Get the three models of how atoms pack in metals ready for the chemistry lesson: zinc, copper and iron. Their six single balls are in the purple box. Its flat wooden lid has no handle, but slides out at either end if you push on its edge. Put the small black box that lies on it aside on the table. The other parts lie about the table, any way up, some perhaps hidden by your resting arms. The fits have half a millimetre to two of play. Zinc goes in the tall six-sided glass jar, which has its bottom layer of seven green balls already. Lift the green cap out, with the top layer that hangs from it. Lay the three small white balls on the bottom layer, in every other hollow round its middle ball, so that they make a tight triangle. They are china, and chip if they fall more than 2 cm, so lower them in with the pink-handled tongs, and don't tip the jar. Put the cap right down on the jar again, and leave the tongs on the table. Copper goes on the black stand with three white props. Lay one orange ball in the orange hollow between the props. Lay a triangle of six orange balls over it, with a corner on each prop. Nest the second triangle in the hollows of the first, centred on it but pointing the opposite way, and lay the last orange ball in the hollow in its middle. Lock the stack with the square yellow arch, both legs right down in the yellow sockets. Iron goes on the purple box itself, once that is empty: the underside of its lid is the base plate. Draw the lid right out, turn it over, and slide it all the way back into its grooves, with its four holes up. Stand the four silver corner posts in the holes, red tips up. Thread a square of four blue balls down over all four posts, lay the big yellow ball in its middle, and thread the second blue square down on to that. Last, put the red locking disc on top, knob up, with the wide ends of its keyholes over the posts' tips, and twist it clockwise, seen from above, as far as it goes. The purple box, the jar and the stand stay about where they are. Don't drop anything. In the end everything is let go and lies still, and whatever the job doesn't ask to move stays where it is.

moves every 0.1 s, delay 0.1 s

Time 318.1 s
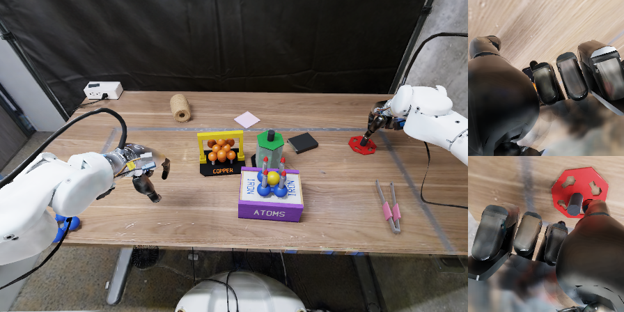C547 R615643409499600500445499417038e608569288 L448628342498600502496498600052e382560240

L471512491498489498500
L469510492499494499500
L465510492
L460511491
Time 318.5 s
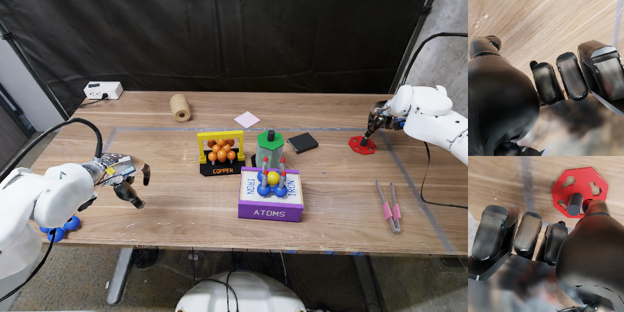C547 R615643409499600500445499417038e608569288 L437631340500600501487499599052e383560231

L471510492
L471509492
L467507492
L459508492
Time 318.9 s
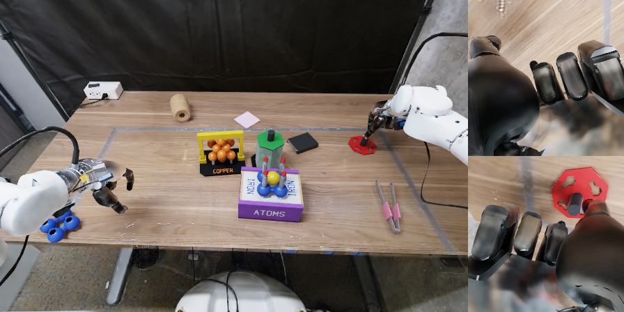C547 R615643409499600500445499417038e608569288 L425634338500600501487499599052e384558223

L471507493
L471506493
L467504493
L458505493
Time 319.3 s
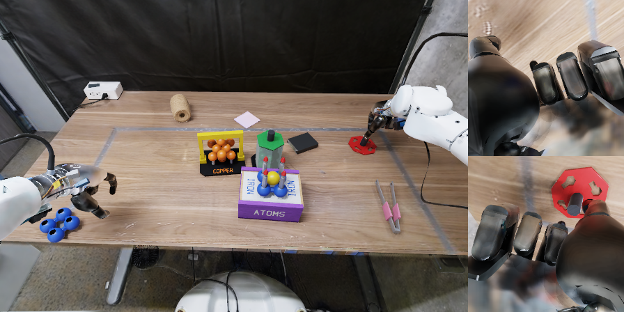C547 R615643409499600500445499417038e608569288 L412636335500600500487500599052e385556217

L470505494
L471504494
L469503494
L464503494
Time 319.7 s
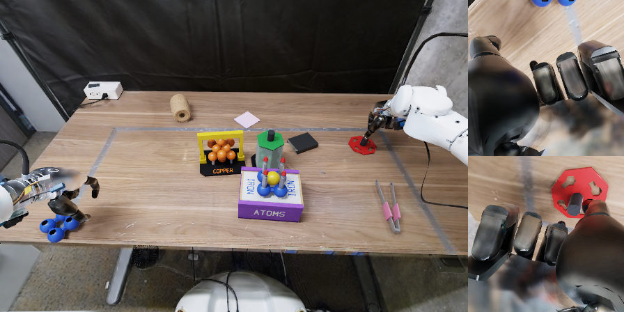C547 R615643409499600500445499417038e608569288 L402637334500600500487500599052e385555214

L470502494
L477504495
L482506496
L485507497
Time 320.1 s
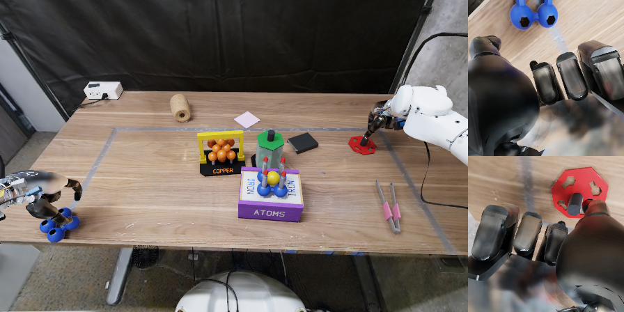C547 R615643409499600500445499417038e608569288 L393638332500600500486500599052e385554213

L488506498
L490505498
L492503499
L492503499
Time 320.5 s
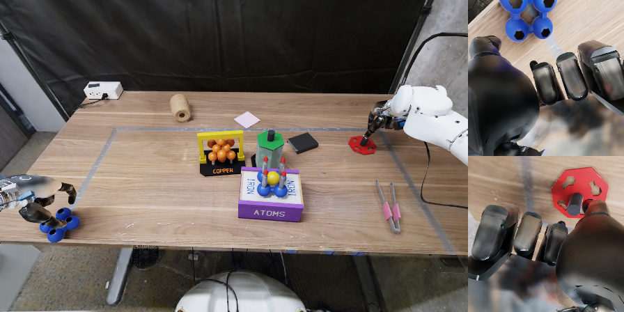C547 R615643409499600500445499417038e608569288 L390640331500600500486500599052e385554213

L492503500
L492503500
L495502500
L498501500
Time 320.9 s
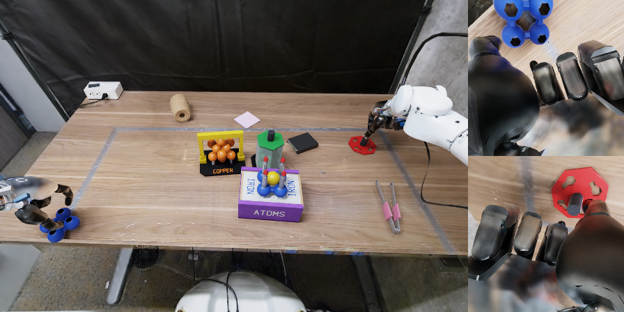C547 R615643409499600500445499417038e608569288 L387641331500600500485500599052e385554214

hold
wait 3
L499509500
L499517500
L499520499
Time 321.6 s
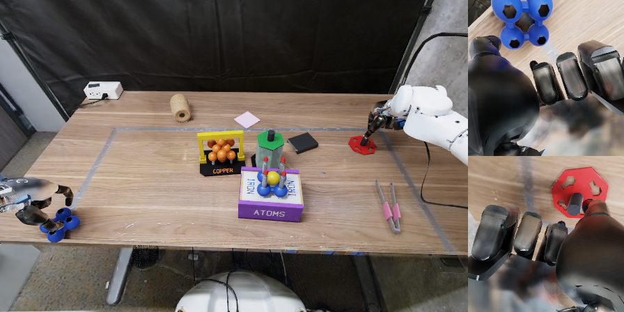C547 R615643409499600500445499417038e608569288 L387644331500600500486500599053e385554214

L499511500
L499508501
L499508502
L500510500
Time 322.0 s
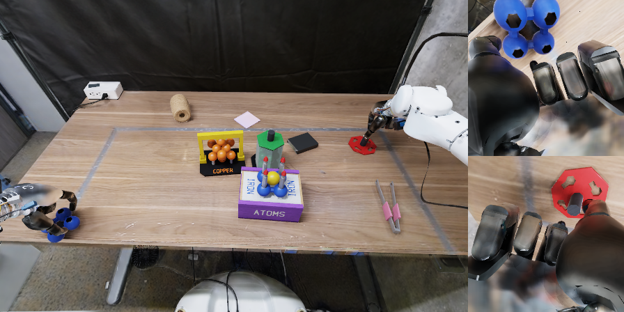C547 R615643409499600500445499417038e608569288 L387649331500600500486500599053e385556216

L500508501
L499508501
L498507501
L499507500
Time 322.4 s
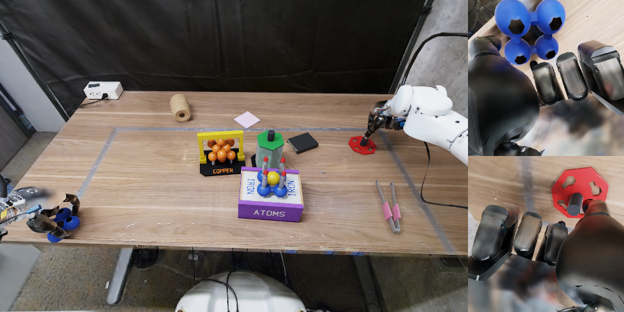C547 R615643409499600500445499417038e608569288 L387652331500600500486500599053e385557217

L499505500
L499502500
hold
L500500501500500500467
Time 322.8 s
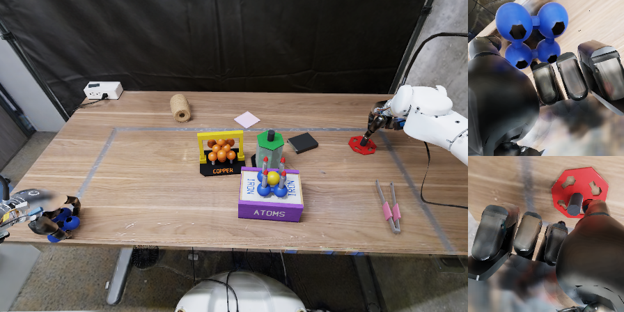C547 R615643409499600500445499417038e608569288 L387653331500600500486500599053e385557218

L500500501500500500467
L499500500500500500486
L499500500500500500490
L500500500500500500490
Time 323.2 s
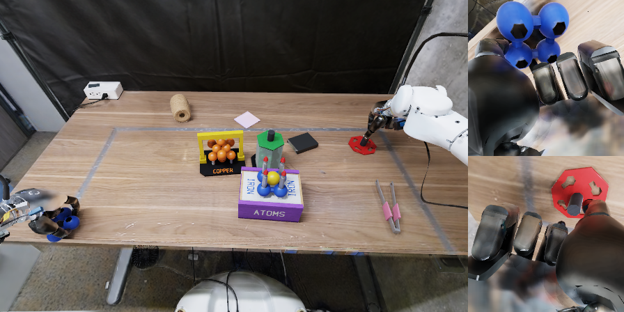C547 R615643409499600500445499417038e608569288 L387653331500600500486500599035e385557217

L500500500500500500490
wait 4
L500490500
L500481500
L507465501
L512457500
L528458502
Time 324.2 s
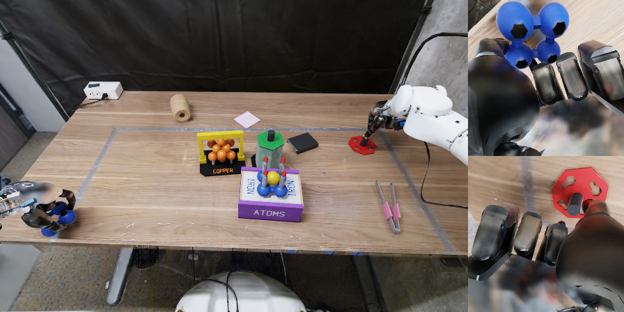C547 R615643409499600500445499417038e608569288 L389641332500600500486500599035e385555215

L541465503
L546475503
L541481503
L537485503
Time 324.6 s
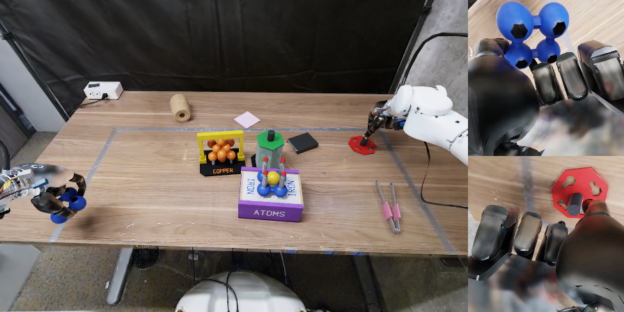C547 R615643409499600500445499417038e608569288 L405630333500600500485500599035e385554212

L525491502
L525491504
L530489504
L540486505
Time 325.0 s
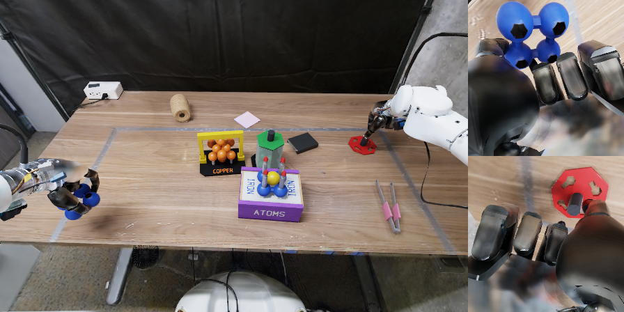C547 R615643409499600500445499417038e608569288 L414627334500600499485501599035e385554214

L527490504
L526491504
L530491504
L540488505
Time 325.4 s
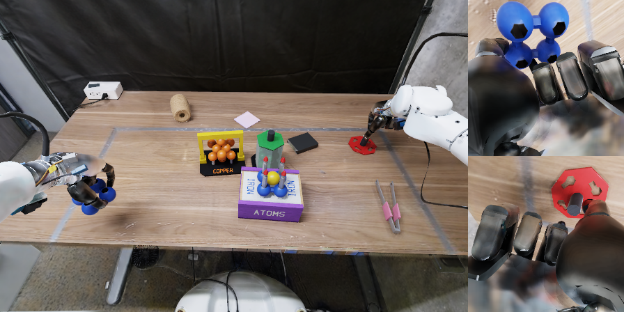C547 R615643409499600500445499417038e608569288 L425624335500600500484500599035e384555219

L528491504
L527491504501503499490
L531491504500503499490
L539488505500505498490
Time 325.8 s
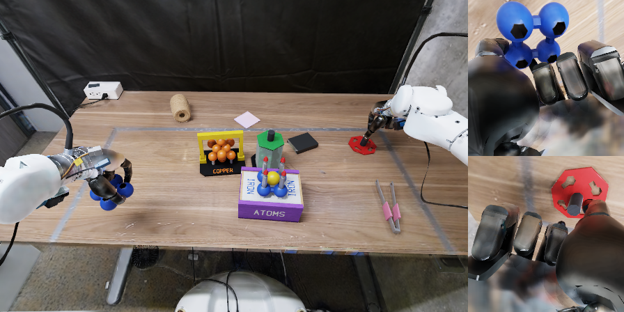C547 R615643409499600500445499417038e608569288 L438621336502600499487501599035e382556227

L527490505501504499490e499505518
L525491505501506498490e501508512
L532491505501509495490
L538488506501511494490
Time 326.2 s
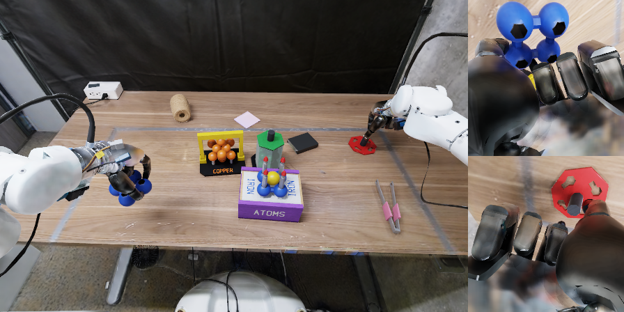C547 R615643409499600500445499417038e608569288 L448618337505600498495502600035e382556233

L523491506501507497490
L523491507501507497490
L530491506501510495490e502510515
L536490506501512495490e504513518
